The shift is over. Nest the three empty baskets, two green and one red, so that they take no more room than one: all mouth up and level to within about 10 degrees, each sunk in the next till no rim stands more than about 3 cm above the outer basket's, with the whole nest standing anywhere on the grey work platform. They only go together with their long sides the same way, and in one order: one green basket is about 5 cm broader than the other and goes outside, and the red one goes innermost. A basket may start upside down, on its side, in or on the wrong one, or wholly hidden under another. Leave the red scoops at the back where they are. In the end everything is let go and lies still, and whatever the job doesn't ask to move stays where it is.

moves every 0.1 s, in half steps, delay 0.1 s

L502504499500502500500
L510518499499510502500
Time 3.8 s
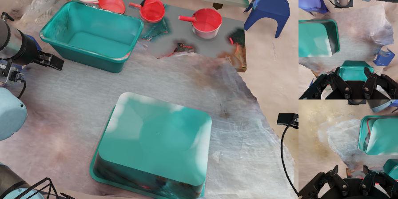C556 R617634321512588546403500526087 L437634366513588545404501527087

L524538497497522503500
L538562496493534506500
L554586493491550507500
L567610487490562507500
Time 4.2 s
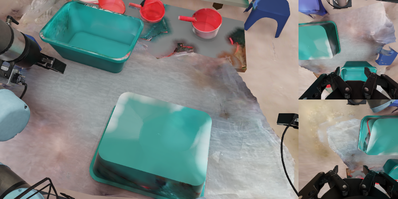C556 R617634321512588546403500526087 L439637365516589543406500534087

L575628479490574507500
L581644471491584505500
L583654462493592504500
L584658451494596500500
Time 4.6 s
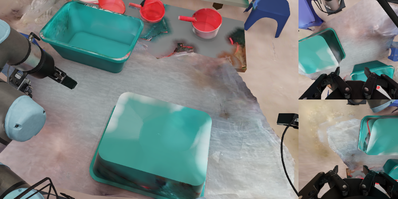C556 R617634321512588546403500526087 L448652363524591533420499560087

L579658442495600497500
L575654433498600494500
L569648427499598490500
L560638425503592487500
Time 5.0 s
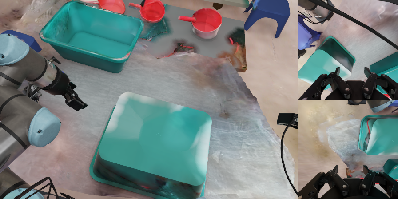C556 R617634321512588546403500526087 L458670357535592519450501587087

L551624423504586484500
L543608425506576484500
L535590432506566484500
L526572443504552486500
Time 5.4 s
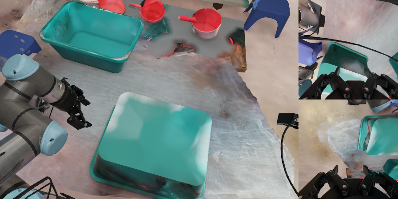C556 R617634321512588546403500526087 L465686348545589505484502599087

L519552457504538491500
L511532472502524493500
L506518484501514496500
L504510491501508498500
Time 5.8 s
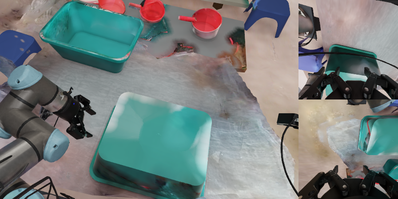C556 R617634321512588546403500526087 L467693342549587499502500600087

L503506495
L501504498
hold
hold
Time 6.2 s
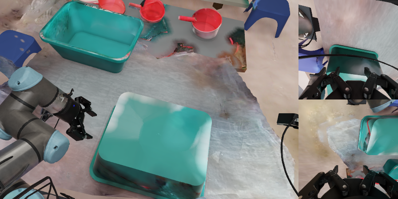C556 R617634321512588546403500526087 L467693342550587498505500600087

R500504500
R496514501498492501500
R492528500496484499500
R485548500494474500500
R479568500489462499500
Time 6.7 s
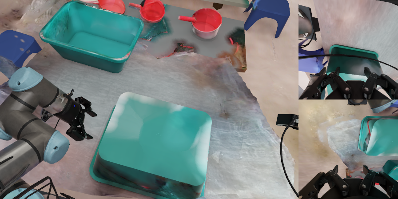C556 R616635321511588546403500523087 L468694341550587498505500600087

R470588498487452499500
R462602498487442499500
R455616496488432501500
R446626492488426501500
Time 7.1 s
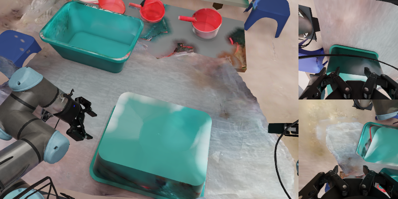C556 R613645321504590543400502505087 L468694341550587498505500600087

R439634490490420503500
R432638486493416504500
R424638482495412505500
R419636479500412506500
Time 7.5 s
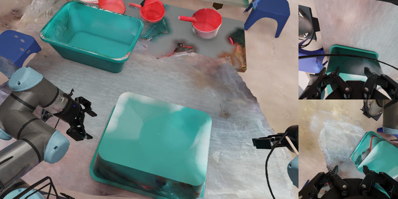C556 R607660320490592538404501473087 L468694342550587498505500600087

R416632476502412508500
R414626474505414509500
R415618472509418510500
R417608471510424512500
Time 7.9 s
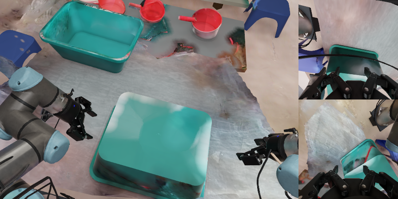C556 R597676317475592531420498440087 L468694342550587498505500600087

R422596472511430511500
R428584472511438511500
R435570477511448509500
R447554480511458509500
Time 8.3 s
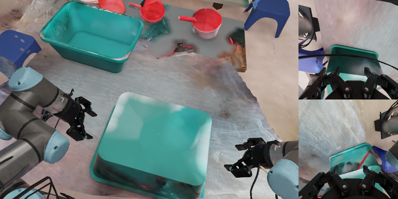C556 R588688314462589526441498419087 L468694342550587498505500600087

R460540484508470506500
R474524491505480505500
R484514494503488503500
R491508496502494501500
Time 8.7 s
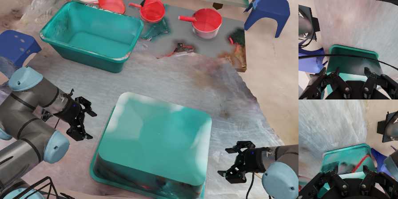C556 R583693312456587523453500412087 L468694342550587498505500600087

R496504499
R498502499
hold
hold
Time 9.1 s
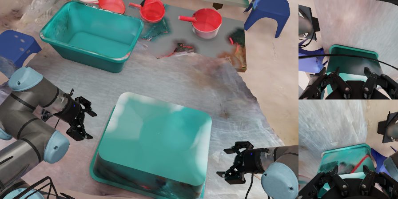C556 R582694311455587523455500411087 L468694342550587498505500600087

hold
R496512501500500500460 L502510499500500500460
R494520502498500501460 L504520499500500500460
R494520502500500500460 L504520499500500500460
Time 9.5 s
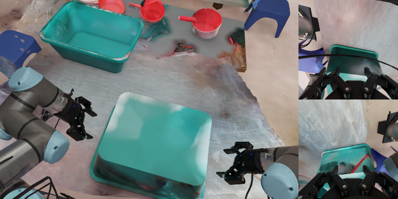C556 R582694311455586523455500411087 L468694342550587498505500600087

R492526502 L506526498
R492526502500500500460 L508528498500500500460
R492526502500500500460 L507528496500500500460
R492526502500500500460 L507528496500500500460
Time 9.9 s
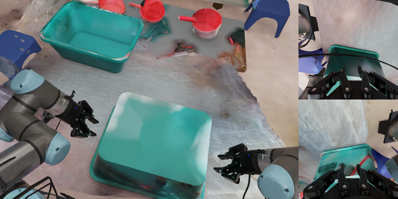C556 R581697311455586523455500411047 L468696342550586498505500600047

R494526502500500500460 L505528496498500501460
R494524502500500500463 L505526496498500501460
R494522502498500501478 L506524498498500501470
R494520502498500501490 L506522498500500500485
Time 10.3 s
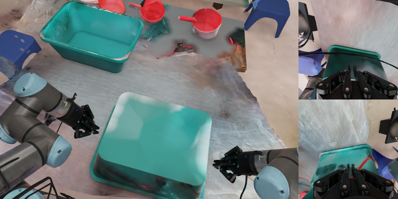C556 R580700312455586523455500411009 L469699341550586498505500600011

R494518502498500501493 L506520498500500500492
R494518502 L506518498500500500495
R496516501 L503516497
R496514501 L503514497
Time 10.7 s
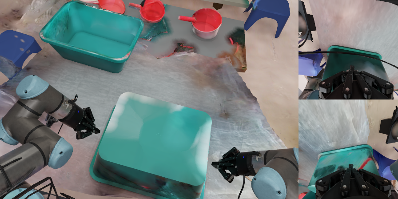C556 R579702312455586523455500411000 L470702341550586498505500600000

R496512501 L503512497
R497510503 L504512499
R495508504 L506510498
R495506504 L506510498
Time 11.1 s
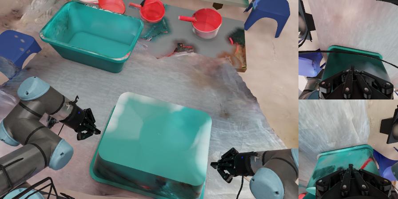C556 R579704312455586522455500411000 L470703341550586498505500600000

R494506502 L506508498
R496506501 L506506498
R494504502 L506506498
R494504502 L506504498
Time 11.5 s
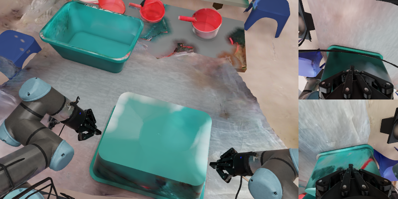C556 R578704312455586522455500411000 L471704341550586498505500600000

R492502502 L506504498
R494502502 L505504496
R493502504 L507504496
R493500504 L507504496
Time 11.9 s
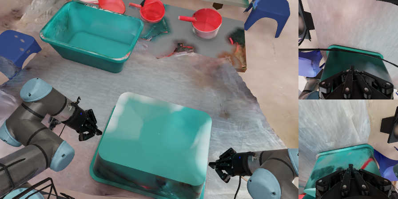C556 R577705312455586522455499411000 L471704340550586498505500600000

R493500504 L508502498
R492500502 L508502498
R494500502 L506502498
hold
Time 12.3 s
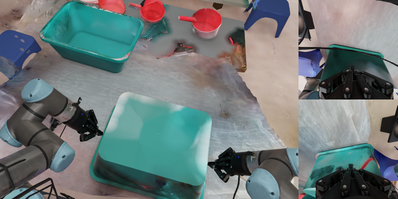C556 R577705312455586522455499411000 L472704340550586498505500600000

hold
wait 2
R497500503 L504502499
hold
hold
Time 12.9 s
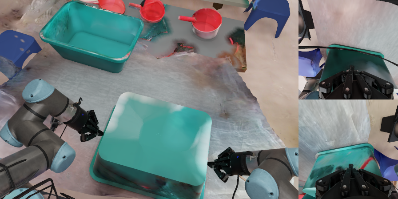C556 R576705313455587522455499411001 L473705340550586498505500600000

hold
hold
hold
hold
R499500498 L500498500
R498500499 L502498499
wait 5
R498500501 L502500499
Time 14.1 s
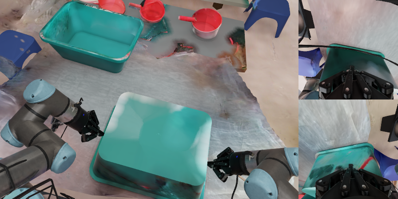C556 R575705313455586522455499411001 L474705340550586497505500600000

R496500501 L504500499
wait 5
R499500502 L502502499
R497500503 L504502499
R496500501 L504502499
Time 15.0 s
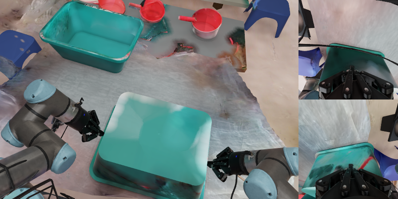C556 R575705313455587522455500411001 L474704340550586498505500600000

R496500501 L504500499
R496500501
R496500499
R496500499
R496500499
R496500499
R496500499
R496500499
R496500501
R496500501 L503502497
R496500501 L503500497
R496500501
R496500499
R497496503 L504496501
R497490505 L505490503
R498486509 L506486507
R499480511 L507480509
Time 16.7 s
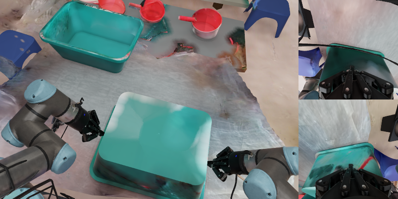C556 R575704313456587522455500411000 L474704340550587498504500600000

R499478513 L508476512
R499478513 L506476513
R500476516 L508474514
R501474518 L508472514
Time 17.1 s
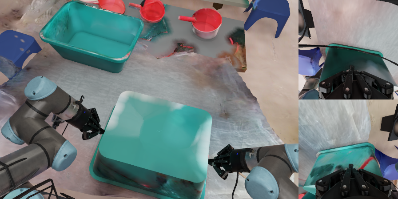C556 R575702314456587522455500411000 L474702341550587498504500600000

R502468522 L509466518
R503464524 L510462522
R503462526 L511460524
R504460528 L510458528
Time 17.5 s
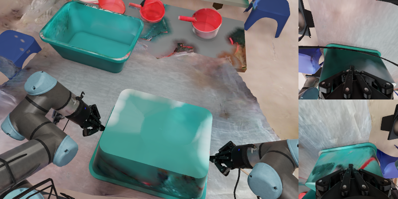C556 R576699317456587522455500411000 L475699343550587498504500600000

R504460530 L510458528
R505460532 L511458530
R503468526 L508468523
R503470526 L511468524
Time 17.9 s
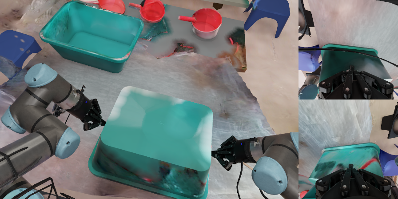C556 R577694320456587522455500411000 L476694347550587498504500600000

R504470528 L511468524
R506468529 L512466528
R505464534 L511464530
R506464536 L511464532
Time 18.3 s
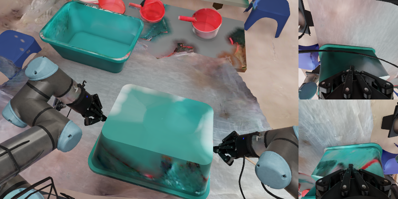C556 R578691323456587522455500411000 L477691350550587498504500600000

R506464536 L512464534
R506464538 L512464536
R508464537 L512464536
R506472529 L510472528
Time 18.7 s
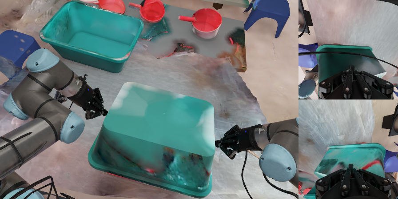C556 R579687327455587522455500411000 L478687354550587498504500600000

R506474529 L510472528
R507474531 L510474528
R505480526 L508478523
R503484518 L507484517
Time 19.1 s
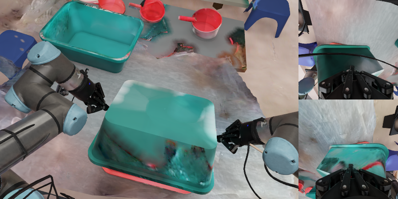C556 R579684331455587522455499411001 L479684357550587498505500600000

R501490512 L505490509
R500494506 L504494505
R499496504 L503496503
R499496502 L502498501
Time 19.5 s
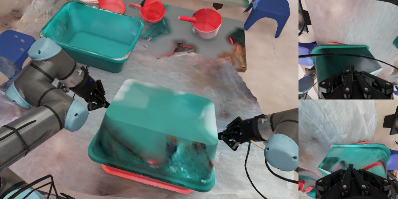C556 R580683332455587522455499411000 L479682359550587498505500600000

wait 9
R501492512 L507492509
R504484522 L509484518
R507478531 L512478528
R506474538 L514474534
R507474542 L513472538
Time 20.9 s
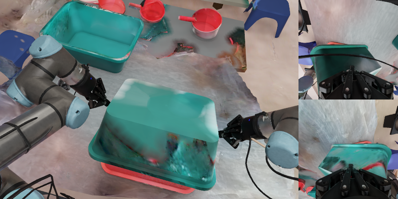C556 R580681334455587522455499411000 L480681361550587498504500600000

R508472543 L513472540
R505478534 L511478532
R505480534 L513478532
R506480536 L513480532
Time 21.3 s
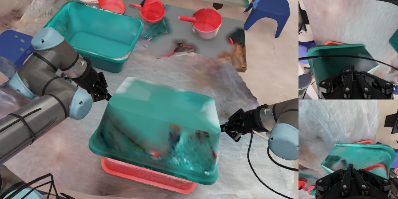C556 R581678339455587522455499411000 L481678365550587498504500600000

R507478540 L514478536
R508478543 L515478539
R509478545 L514478542
R509478545 L514478544
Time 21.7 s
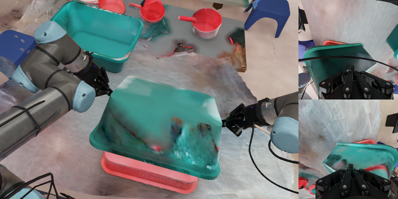C556 R583676343455587522455499411000 L482676370550587498504500600000

R506482536 L512482534
R506482538 L512482534
R506482538 L512484534
R507482542 L513484538
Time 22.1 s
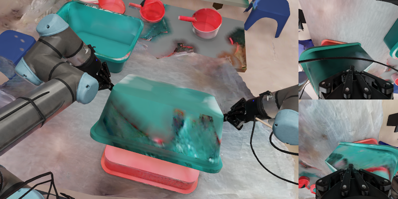C556 R584674347455587522455499411000 L483674374550587498504500600000

R509482545 L516482541
R511484547 L516484543
R512484549 L517484545
R510486549 L515484546
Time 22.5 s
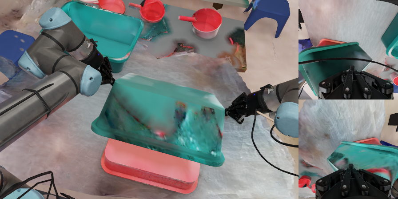C556 R585672352455587522455499411000 L485672379550587498504500600000

R510486551 L515486546
R510486551 L515486548
R510488551 L515488548
R510488551 L515488548
